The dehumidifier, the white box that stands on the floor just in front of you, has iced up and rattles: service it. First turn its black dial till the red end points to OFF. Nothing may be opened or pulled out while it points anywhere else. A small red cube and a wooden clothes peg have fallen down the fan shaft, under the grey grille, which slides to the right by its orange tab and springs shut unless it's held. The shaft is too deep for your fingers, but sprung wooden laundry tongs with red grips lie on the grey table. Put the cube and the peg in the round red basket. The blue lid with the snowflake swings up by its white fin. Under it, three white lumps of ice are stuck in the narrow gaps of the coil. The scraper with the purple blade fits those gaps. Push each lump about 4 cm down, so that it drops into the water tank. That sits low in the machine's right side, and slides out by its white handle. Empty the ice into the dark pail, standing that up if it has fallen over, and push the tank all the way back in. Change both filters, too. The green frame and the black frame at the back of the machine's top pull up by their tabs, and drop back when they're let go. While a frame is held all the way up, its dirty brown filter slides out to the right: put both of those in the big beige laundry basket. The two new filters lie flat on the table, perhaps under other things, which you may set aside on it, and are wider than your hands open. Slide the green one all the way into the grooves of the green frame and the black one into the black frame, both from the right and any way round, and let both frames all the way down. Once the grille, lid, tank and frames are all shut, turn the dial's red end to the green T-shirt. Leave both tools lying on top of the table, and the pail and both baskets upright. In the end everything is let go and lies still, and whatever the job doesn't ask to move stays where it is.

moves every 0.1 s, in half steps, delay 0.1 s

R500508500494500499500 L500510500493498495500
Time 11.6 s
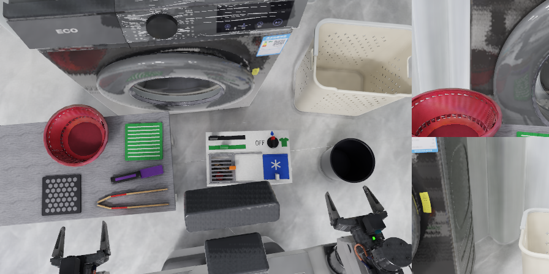C580 R589703252484543589599504516089 L425699230487538591599499514089

R500518500486500500500 L502520500487498492500
R498532502470502500494 L502536500473492478495
R496540503458502501494 L504548501460486465495
R497546510447504501489 L509550507452478453491
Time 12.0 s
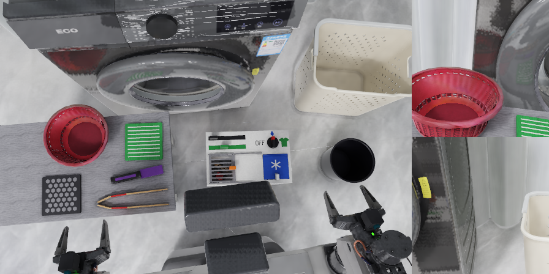C580 R588706252484553584599506515085 L425703229488550586598490519086

R494546513443504503492 L513546510446472447493
R485546520443500501489 L506540517444460447490
R483544526446500499493 L513532526449458443493
R480546532448502497490 L519530537451456445491
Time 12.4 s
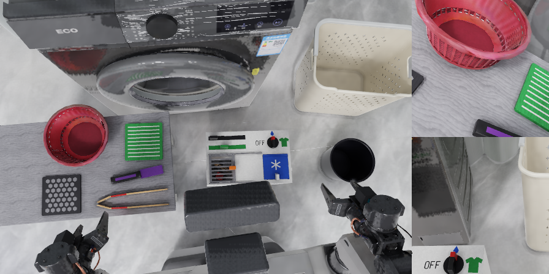C580 R587713256486577562599512508072 L428711232497578563580465548074

R473546537450502498493 L523530543450454447493
R465554540452500496489 L519532555450448449490
R460560545455498492492 L516536561450442451493
R450572542457496490489 L517544569449438455491
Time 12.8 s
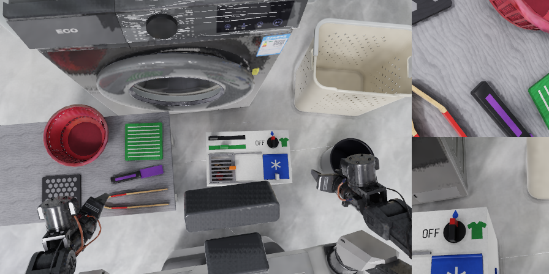C580 R581721265488592537599512502060 L432716241512592536540462583062

R444578543461496491492 L517550571449436459494
R433590536463494489489 L516550567454444466492
R427598533467494488493 L514550560459450473495
R429598519471492488492 L511538542472466482500
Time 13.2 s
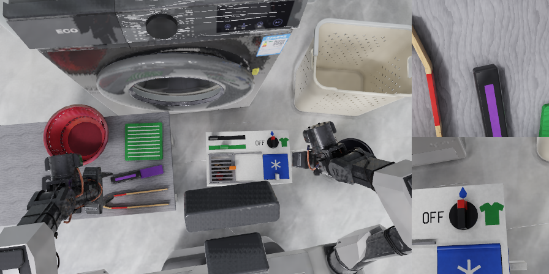C580 R569734275493599515600507500046 L435724255527595515490487599052

R434592510477492487494 L507526525483480488500
R454566498483494490495 L505512509491490493500
R470546494489496495500 L502506502
R489522495494498497500
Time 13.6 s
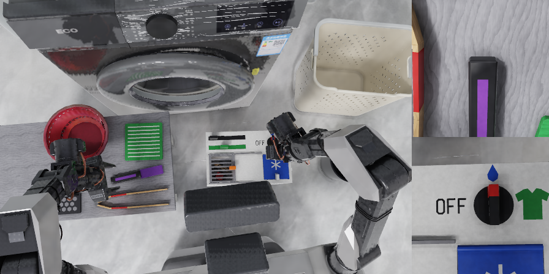C580 R558749278499600502600501502039 L436728260532594510477498597050

R497508496
hold
hold
hold
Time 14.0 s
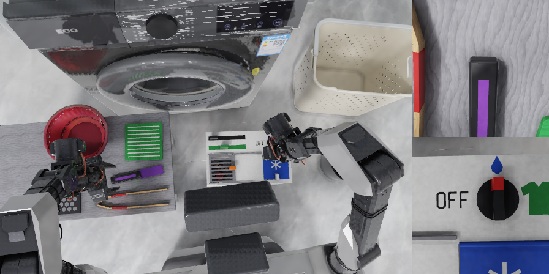C580 R557751278500600501600500503039 L436728260532594509477498597050

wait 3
R504520519
R507540537
R514572564
R520594577
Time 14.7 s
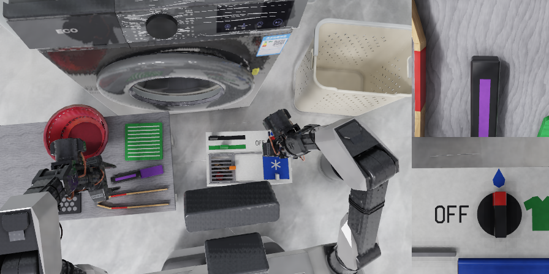C580 R557755283499600502600501504039 L437729260533594509477499597050

R518596561
R516588534
R509572511
R504560502
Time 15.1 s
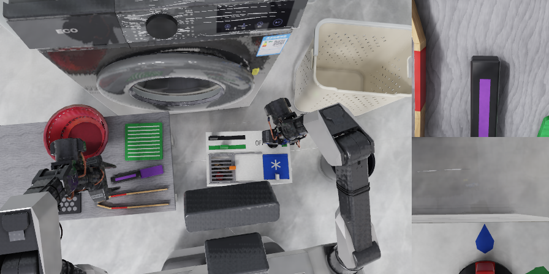C580 R560771294500600502600500503039 L437729260533594509477499597050

R502534498498498500468
R502514498498498500468
R502502502500500500482
R501500504
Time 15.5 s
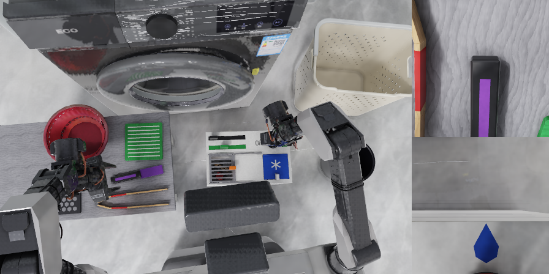C580 R560777293500600500600500504009 L437729260533594509477499597050

R501500504
R503500504
R503500504
R501500504
R501500504
R501500504
R502500502500482500500
R502500502500462500500
R502500502500438500500
R502500502502420500500
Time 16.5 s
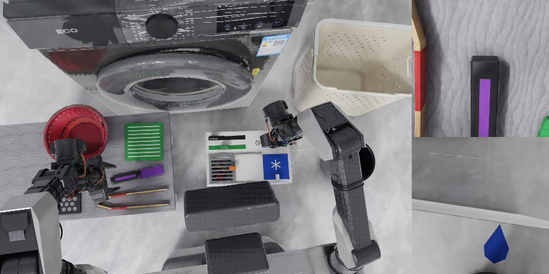C580 R560777293500600499596500527009 L437729260533594509477499597050

R500500502502414500500
R500500502500408500500
R500500502500408500500
R498500502500410502500
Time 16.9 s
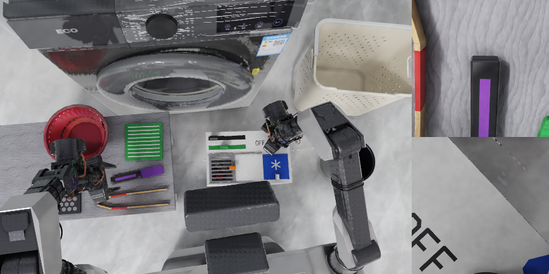C580 R561777293500600500558500582009 L437729260533594509477499597050

R498500500500422502500
R498500500500432500500
R496500498500448500500
R496500498500464500500
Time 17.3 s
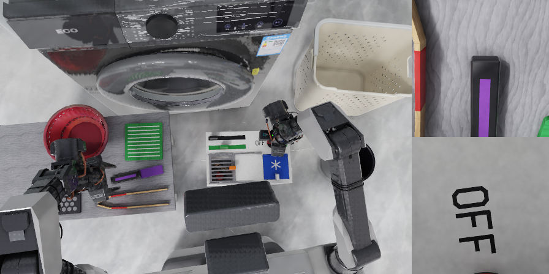C580 R561777293500600500505500600009 L437729260533594509477499597050

R496500498500482500529
R497500496500494500529
R495500493498498502518
R495500493
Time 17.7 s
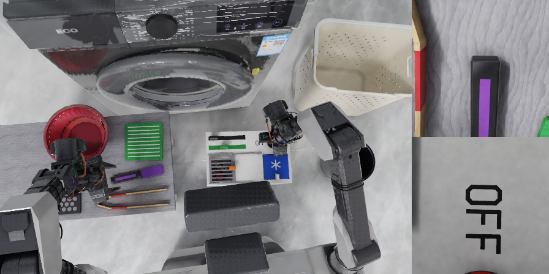C580 R561777294500600501493499600036 L437729260533594509477499597050

R495500493
R497500494
R497500494
R497500496
hold
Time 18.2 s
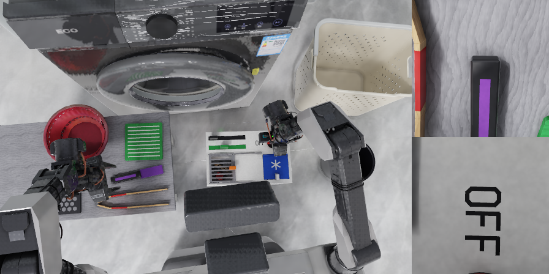C580 R561777294500600501493499600037 L437729260533594509477499597050

R500476498
R500452498
R497432494504520502500
R496428485507540505500
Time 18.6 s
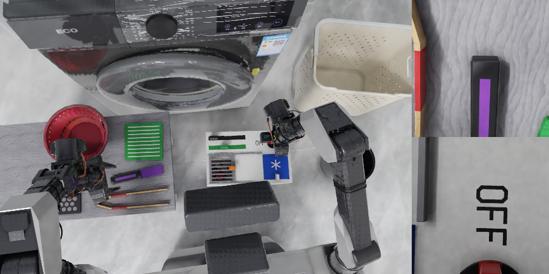C580 R561772293500600500496500600037 L437729260533594509477499597050

R501442464509564509500
R502458452511586511500
R503466442509590511500
R501466442511588509500
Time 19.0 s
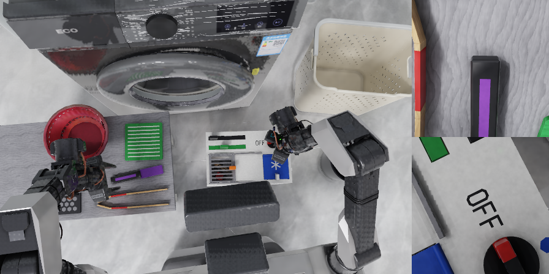C580 R561763286496600506549497587037 L437729260533594509477499597050

R501466446511586509500
R501468446511584511500
R502472452509576509500
R502476456507566507500
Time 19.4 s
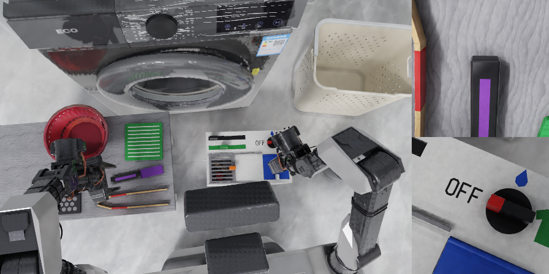C580 R562758276496599515590497544037 L437729260533594509477499597050

R500480468507548505500
R499484474505534505500
R498492488504518502500
R499496496
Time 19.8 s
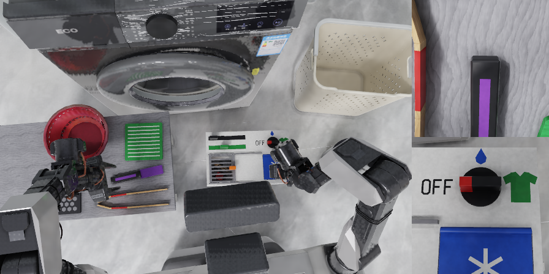C580 R562754269499598521600500505037 L437729260533594509477499597050

hold
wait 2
R501522492502500500500 L498520500504502499500
R502544486506500501500 L494538499511502495500
R508570469504500499500 L491562491513502494494
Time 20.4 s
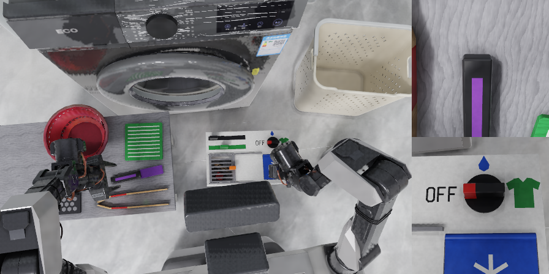C580 R561755270498597525600502503037 L437730261534593512477495597050

R511584459502500496500 L487572488515502494494
R511588461 L490570485509502495500
R510586467497498496500 L494562487502500496500
R508572481 L497548492
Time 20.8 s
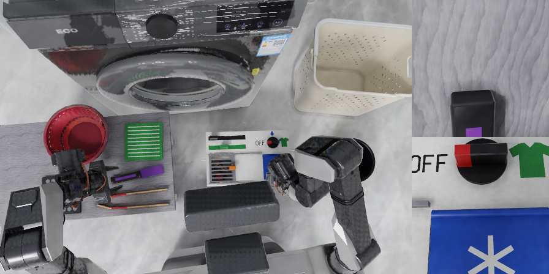C580 R561769266497595530600503503037 L435743260538590521479487597045

R512562481495498493500 L499540494
R509536489495498495463 L499524496500500500477
R505516495496500498463 L501512496500500500477
R502504500500500500477 L500506498500500500467
